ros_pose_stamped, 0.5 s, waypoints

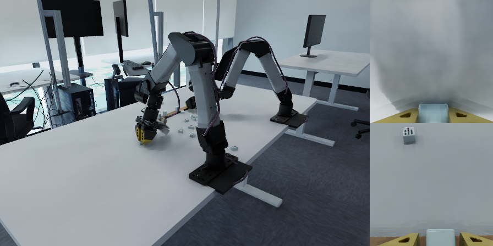R 445 -94 28, 92 2 -39, 2 -100 0, 25. L 319 346 14, 8 38 -92, -98 18 -1, 15. Camera -396 932 476, 60 -70 -39, -76 -65 0
right_pose: {position: {x: 0.4449, y: -0.0938, z: 0.0283}, orientation: {x: -0.833, y: -0.009, z: -0.552, w: 0.004}}
right_gripper: {position: 0.0254}
left_pose: {position: {x: 0.3194, y: 0.3459, z: 0.0136}, orientation: {x: -0.629, y: 0.751, z: 0.125, w: 0.155}}
left_gripper: {position: 0.0155}

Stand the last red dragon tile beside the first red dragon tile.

right_pose: {position: {x: 0.4342, y: -0.0927, z: 0.0600}, orientation: {x: -0.822, y: -0.007, z: -0.569, w: 0.022}}
right_gripper: {position: 0.0252}
left_pose: {position: {x: 0.3182, y: 0.3431, z: 0.0442}, orientation: {x: -0.644, y: 0.734, z: 0.089, w: 0.198}}
left_gripper: {position: 0.0086}
